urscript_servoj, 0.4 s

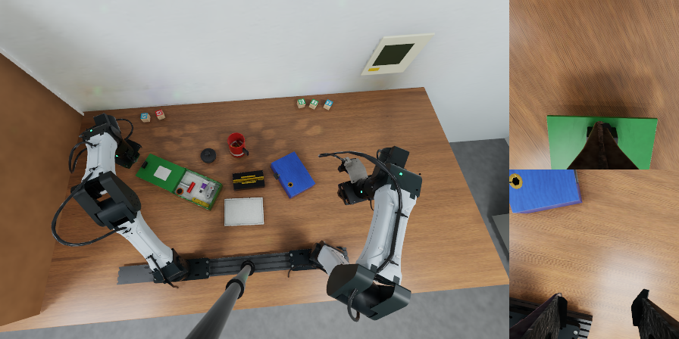R joints -32 74 69 -78 -8 -44, 206 -345 202, 17 6 -98, 21 -98 -2, 57. L joints 22 130 111 -62 -6 -40, 434 446 84, 8 16 -98, 89 -46 0, 0. Camera 55 -27 896, 34 -2 -94, -8 -100 -1
servoj([-0.5503, 1.2954, 1.1966, -1.3553, -0.1414, -0.7606]) # right
rq_move(115) # right
servoj([0.3870, 2.2655, 1.9324, -1.0821, -0.1112, -0.6929]) # left
rq_move(255) # left

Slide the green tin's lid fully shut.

servoj([-0.5849, 1.2974, 1.2421, -1.3620, -0.1553, -0.7958]) # right
rq_move(116) # right
